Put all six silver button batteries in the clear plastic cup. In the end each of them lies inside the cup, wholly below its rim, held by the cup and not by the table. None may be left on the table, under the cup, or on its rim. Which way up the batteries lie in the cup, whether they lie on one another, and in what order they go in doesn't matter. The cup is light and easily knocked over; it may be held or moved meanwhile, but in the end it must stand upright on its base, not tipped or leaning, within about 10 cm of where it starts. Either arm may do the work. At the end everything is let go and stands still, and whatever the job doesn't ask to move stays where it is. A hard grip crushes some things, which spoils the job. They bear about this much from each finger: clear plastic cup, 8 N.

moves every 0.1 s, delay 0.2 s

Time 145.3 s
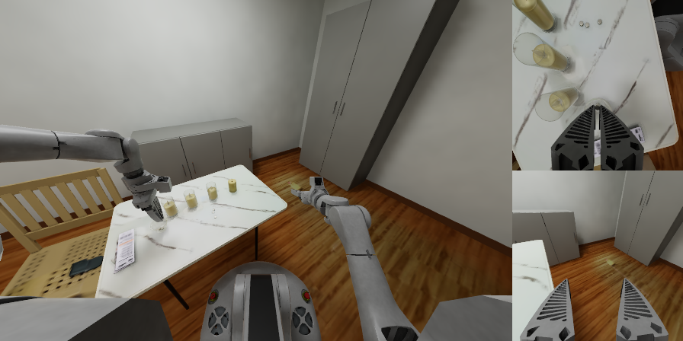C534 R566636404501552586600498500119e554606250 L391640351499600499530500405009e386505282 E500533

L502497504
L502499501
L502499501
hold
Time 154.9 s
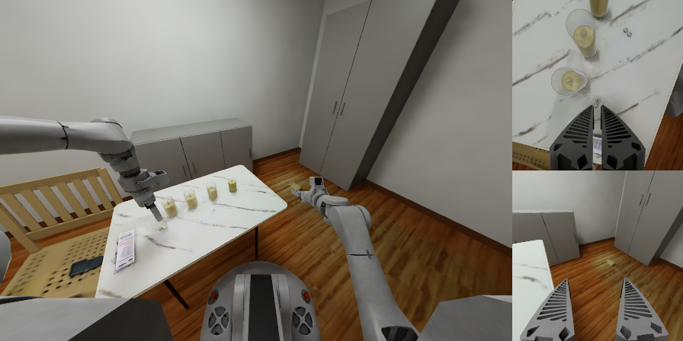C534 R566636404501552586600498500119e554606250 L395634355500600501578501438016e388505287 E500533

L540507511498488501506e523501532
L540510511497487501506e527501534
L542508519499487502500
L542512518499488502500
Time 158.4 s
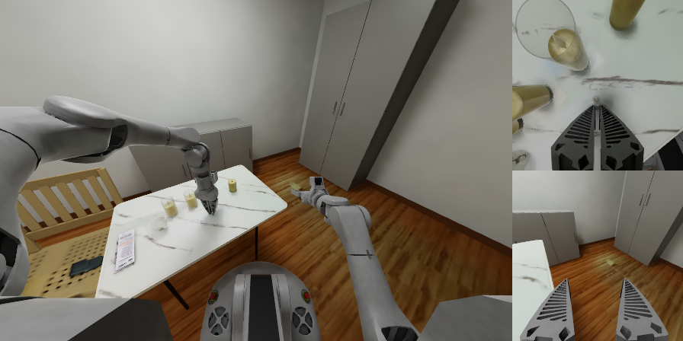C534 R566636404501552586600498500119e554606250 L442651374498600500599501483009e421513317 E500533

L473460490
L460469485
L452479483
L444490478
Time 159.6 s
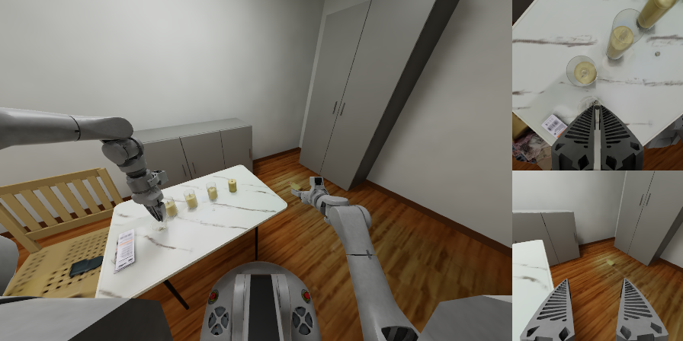C534 R566636404501552586600498500119e554606250 L391638352498600499599501484009e391506291 E500533

L497500500
hold
hold
L499507501
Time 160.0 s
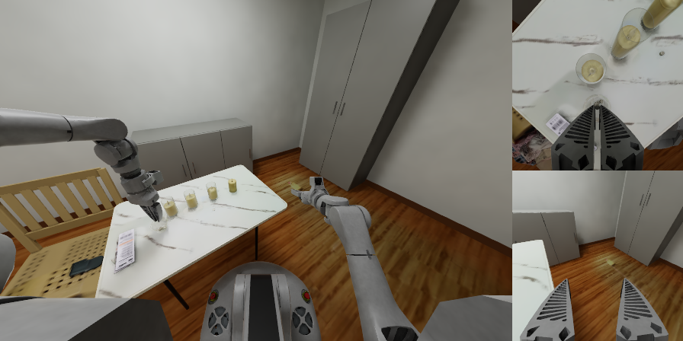C534 R566636404501552586600498500119e554606250 L390638353499600499599501483009e390506290 E500533

L499515501500500499491
L499522498
L499524498
L499517498499500500514e506501508
L499509498500500500506e506497507
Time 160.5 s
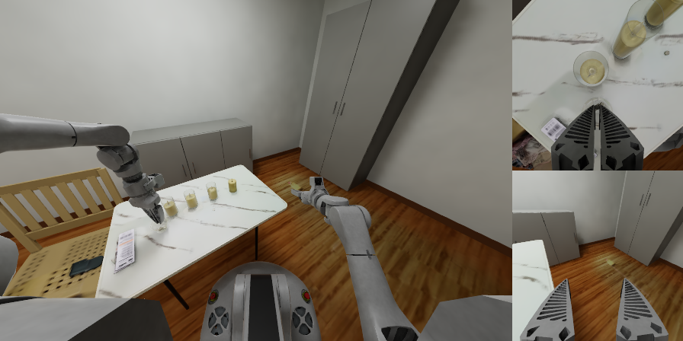C534 R566636404501552586600498500119e554606250 L390645353500600500599500484009e391507292 E500533

L502499506
L503496506
L502498502
hold
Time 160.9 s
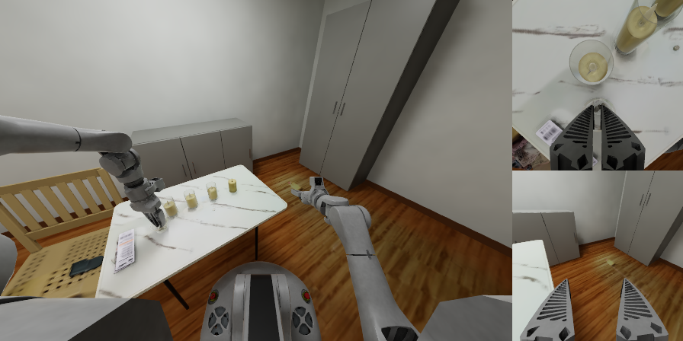C534 R566636404501552586600498500119e554606250 L389647353500600500599500484015e392507294 E500533

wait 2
L500491500
L500482500
L502476500
L503475502
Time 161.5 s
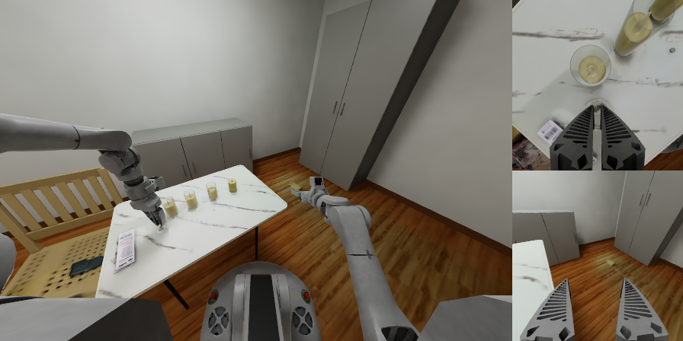C534 R566636404501552586600498500119e554606250 L390644353500600500599500484015e392505293 E500533

L515482509e511486508
L527490514e518488517
L540492528
L549498530
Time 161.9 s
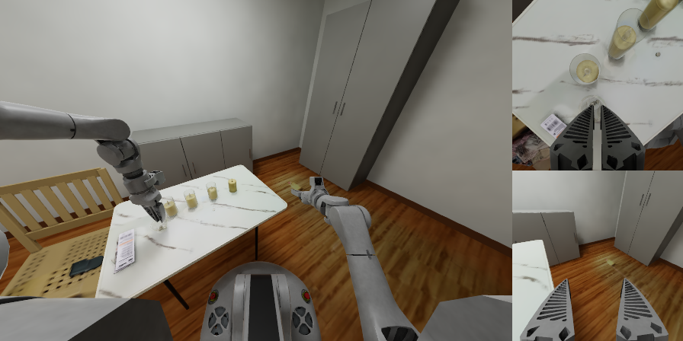C534 R566636404501552586600498500119e554606250 L396637355500600499599500484015e396501296 E500533

L556506530499502501507
L561511531499502502507
L561519530
L559524529
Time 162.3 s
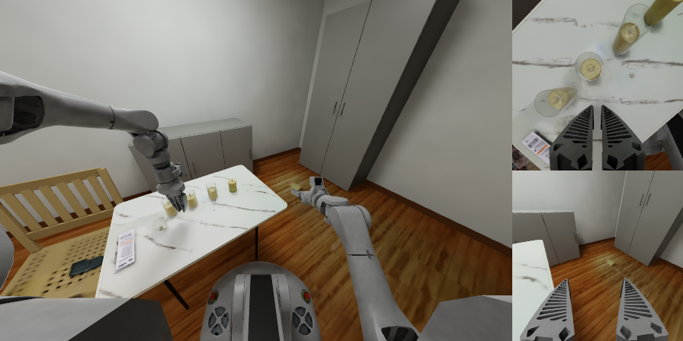C534 R566636404501552586600498500119e554606250 L419637368500600500599500484020e410501308 E500533

L549527523
L541527518
L525521510
L515516504
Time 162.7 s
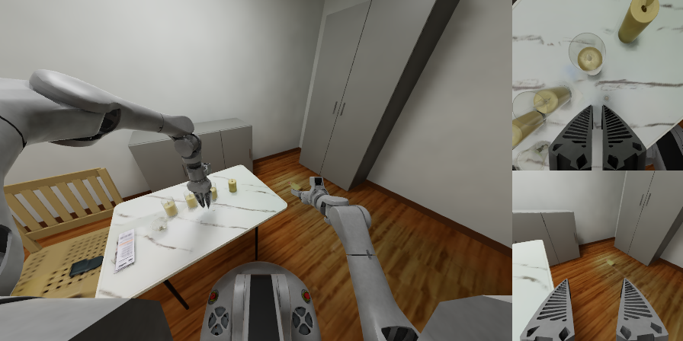C534 R566636404501552586600498500119e554606250 L439645380499600500599501483020e427508319 E500533

L507509500
L503504498
L501501498
L501501498
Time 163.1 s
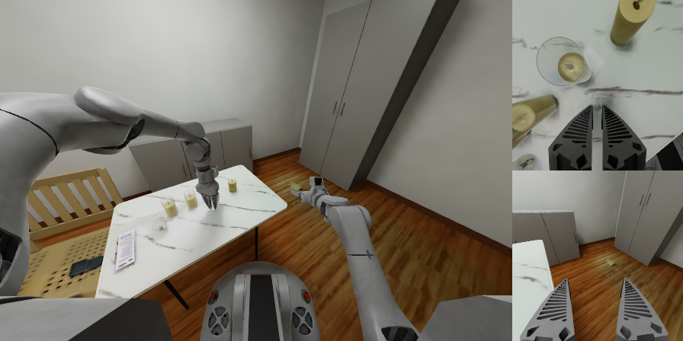C534 R566636404501552586600498500119e554606250 L442649381499600500599501483020e433513321 E500533

L501501498
L501501499
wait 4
L500503499
L500506498
L500507499
L499506501
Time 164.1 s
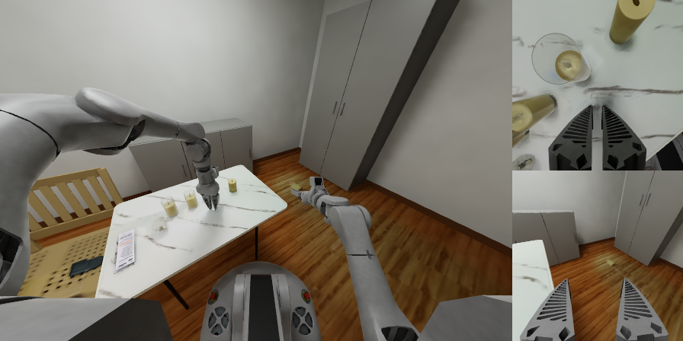C534 R566636404501552586600498500119e554606250 L443650380499600499598501483020e433513321 E500533

L498504502
L499502502
L499501502
L499501502
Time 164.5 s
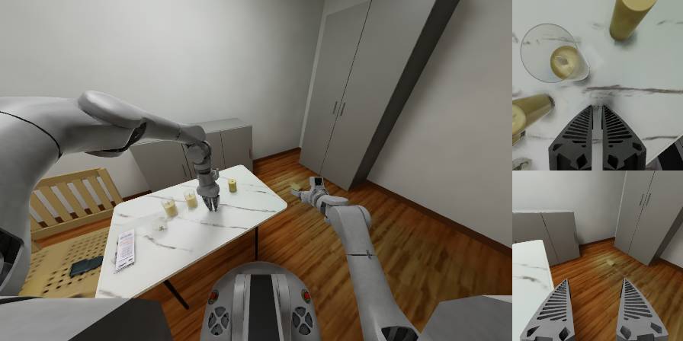C534 R566636404501552586600498500119e554606250 L443652380499600499599501483020e433514321 E500533

L499501502500500500479
L499501502501500500479
L499500500500500500492
L500500500500500500492e504498500
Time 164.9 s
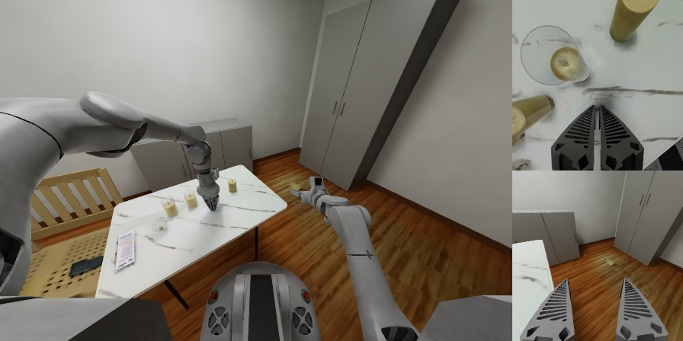C534 R566636404501552586600498500119e554606250 L443652380499600500598501483009e434514322 E500533

L499500499500500500492
L498487499
L496474497
L483463493
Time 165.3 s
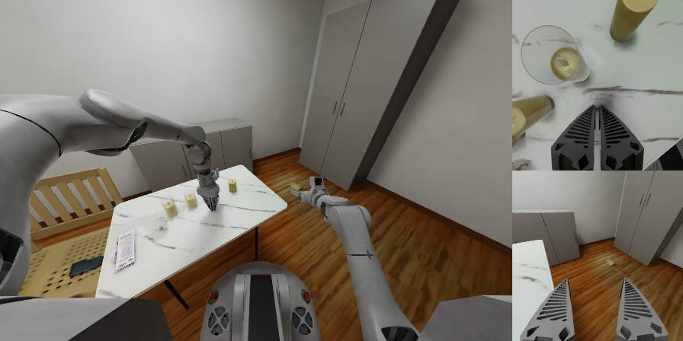C534 R566636404501551586600498500119e554606250 L443651380499600499598501482009e432512321 E500533

L472459488
L459467481
L450478477
L444488471
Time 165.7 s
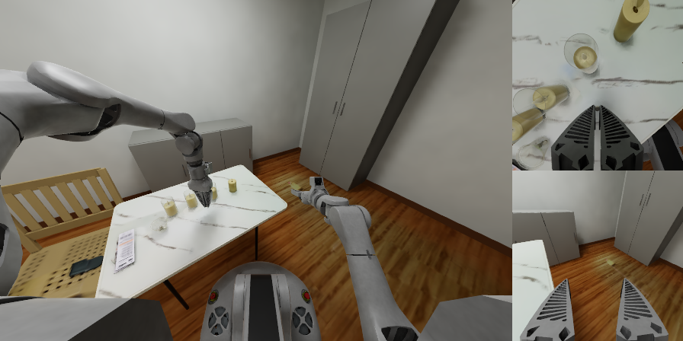C534 R566636404501552586600498500119e554606250 L433638374499600499598501482009e422503315 E500533

L441494469
L442497468
L445499469
L453502473500498499492
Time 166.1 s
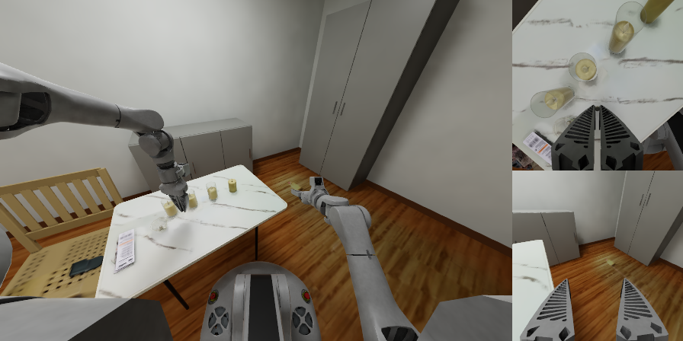C534 R566636404501552586600498500119e554606250 L408636361498600499598502482009e404499303 E500533

L459504476
L472504484
L483504490
L492502495
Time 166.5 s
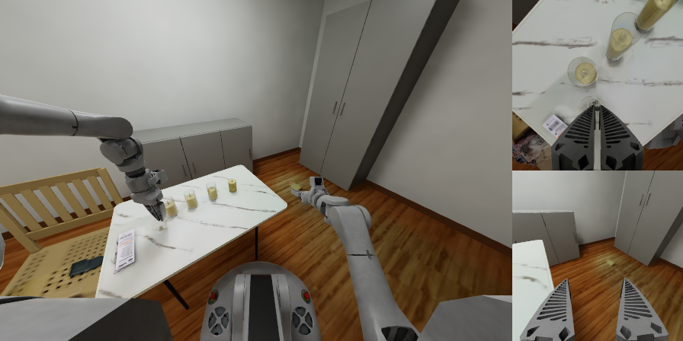C534 R566636404501552586600498500119e554606250 L391638352499600499599501483009e394500293 E500533

L498500499
Le502496501
hold
L502497504
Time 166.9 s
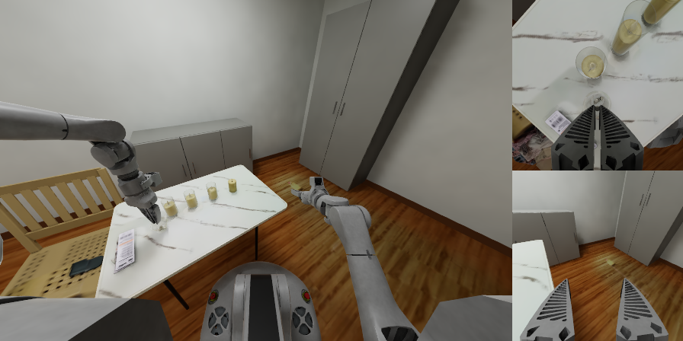C534 R566636404501552586600498500119e554606250 L389639349499600498599501483009e392500291 E500533

L502498503
hold
hold
hold
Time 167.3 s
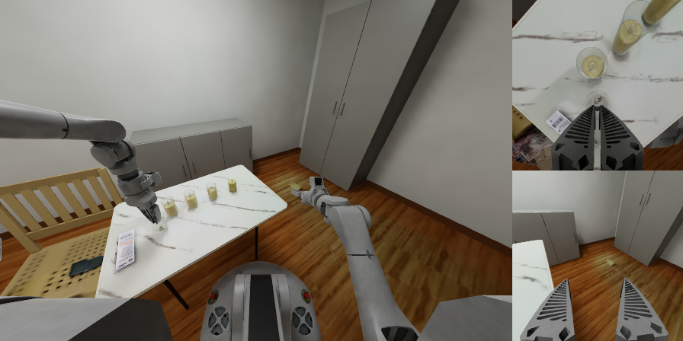C534 R566636404501552586600498500119e554606250 L389638351499600499599501483009e393500291 E500533

hold
L500507500
L500514499
L500520497
L499523497
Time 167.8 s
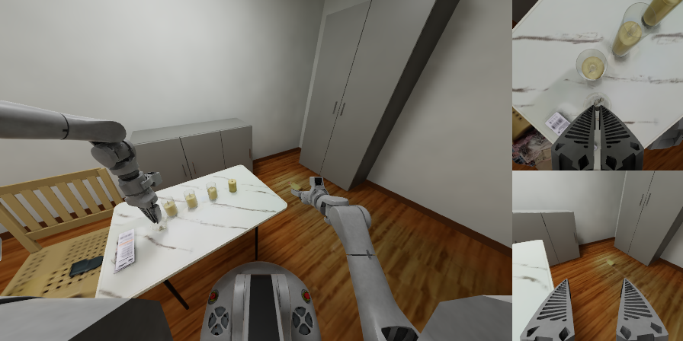C534 R566636404501552586600498500119e554606250 L390640351499600500599501483009e393501292 E500533

L499516497500500500514
L499509497500500500507
L499504498e503499504
L498503498e504498504
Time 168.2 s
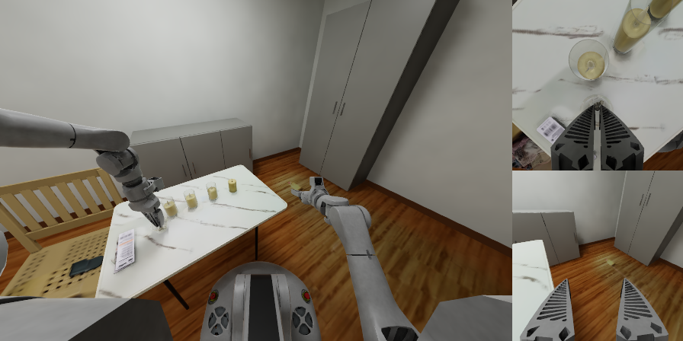C534 R566636404501552586600498500119e554606250 L390646351500600500599500484016e393503293 E500533

L501498503
hold
hold
hold
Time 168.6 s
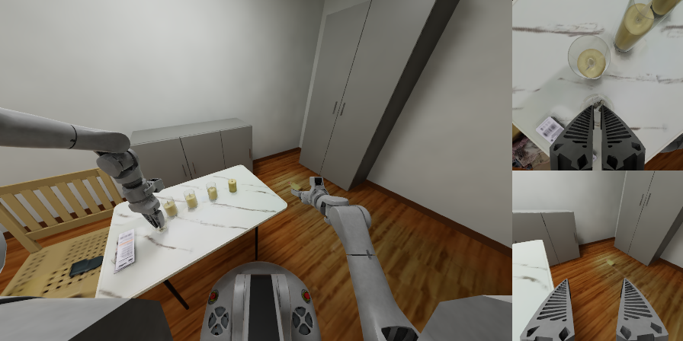C534 R566636404501552586600498500119e554606250 L389646351499600500599501484016e394502294 E500533

hold
L500490500
L499480500
L499474500
L499472500
L503471495
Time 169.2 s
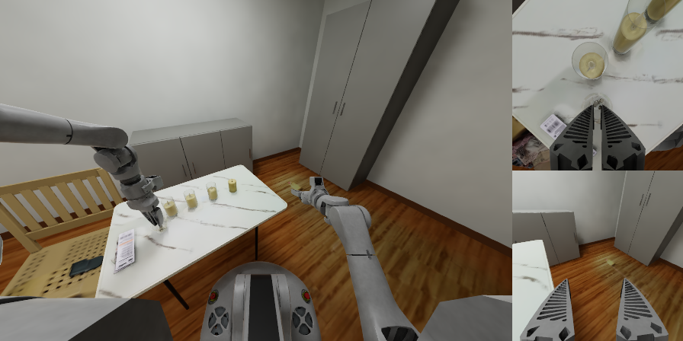C534 R566636404501552586600498500119e554606250 L390640351499600500599501484016e393500291 E500533

L506472489
L506479488500500500534e498485487
L506486490500500500534e500487490
L504489502502501501517
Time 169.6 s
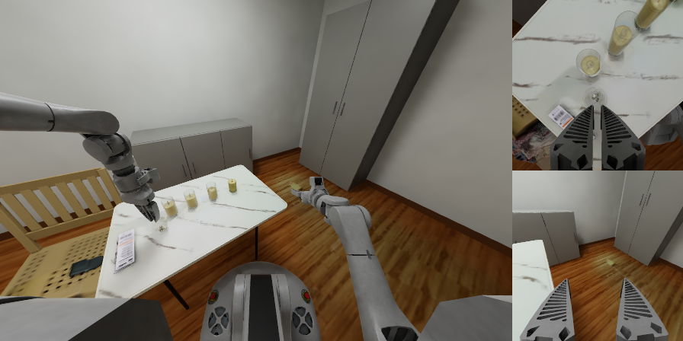C534 R566636404501552586600498500119e554606250 L391631345500600498599500484032e392495287 E500533

L501496502
hold
hold
hold
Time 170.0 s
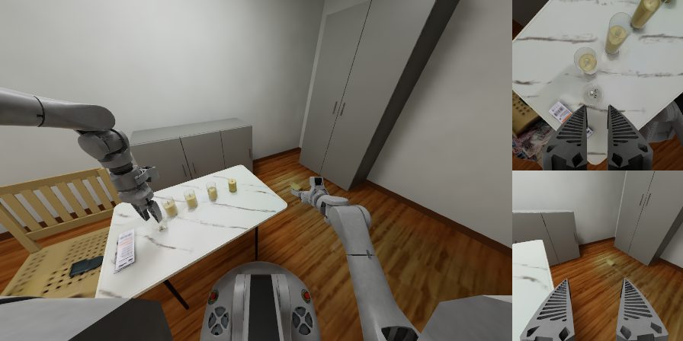C534 R566636404501552586600498500119e554606250 L392629346499600500599501483048e392492285 E500533

hold
hold
hold
hold
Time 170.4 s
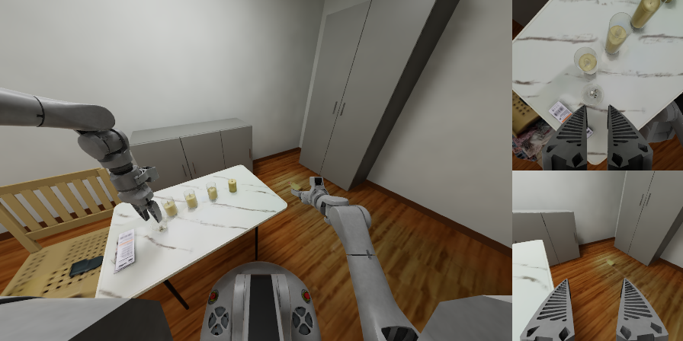C534 R566636404501552586600498500119e554606250 L392629346499600500599501483048e392493285 E500533

hold
hold
hold
hold
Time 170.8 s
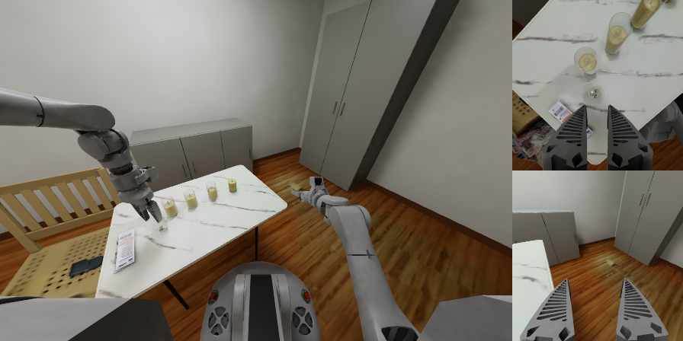C534 R566636404501552586600498500119e554606250 L392629346499600500599501483048e392493284 E500533

hold
hold
hold
hold
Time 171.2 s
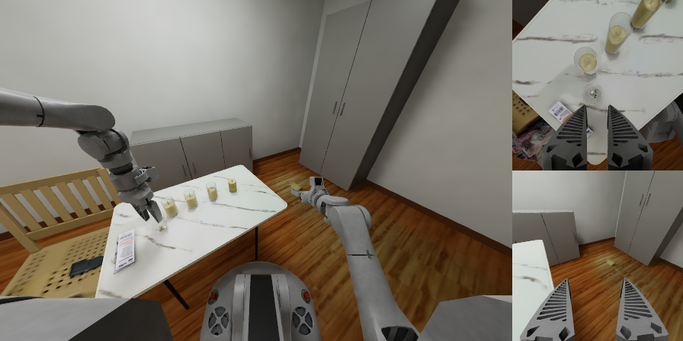C534 R566636404501552586600498500119e554606250 L392629346499600500599501483048e392493284 E500533

done
